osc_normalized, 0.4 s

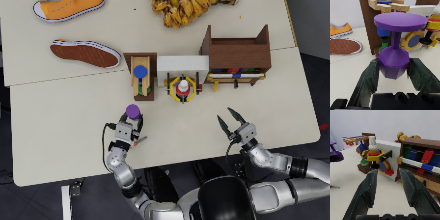R 263 -105 205, 91 41 -9, 41 -91 0, 38. L 335 181 146, 84 -48 -24, -50 -87 1, 44. Camera 140 118 1106, 19 -4 -98, -21 -98 0

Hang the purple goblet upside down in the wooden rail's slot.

[0.000, 0.000, 0.000, 0.000, 0.000, 0.000, 0.04, 0.039, -0.093, 0.036, 0.000, 0.000, 0.000, 0.36]
